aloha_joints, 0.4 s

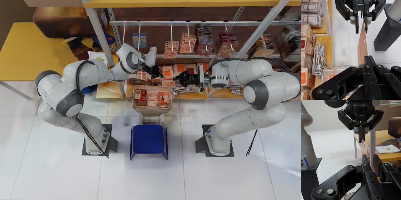R joints 20 -6 -7 -161 106 98 27, 337 -122 723, 9 100 0, 99 -9 -9, 15. L joints -14 -5 -30 -133 -68 138 -84, 341 -27 745, -13 -72 -68, -99 9 9, 3. Camera -244 23 1705, 39 2 -92, 1 -100 -2
[-0.249, -0.089, -0.519, -2.329, -1.181, 2.406, -1.463, 0.03, 0.346, -0.099, -0.114, -2.815, 1.847, 1.719, 0.469, 0.17]

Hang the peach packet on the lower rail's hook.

[-0.249, -0.087, -0.518, -2.329, -1.181, 2.409, -1.463, 0.00, 0.347, -0.096, -0.113, -2.814, 1.845, 1.719, 0.469, 0.00]
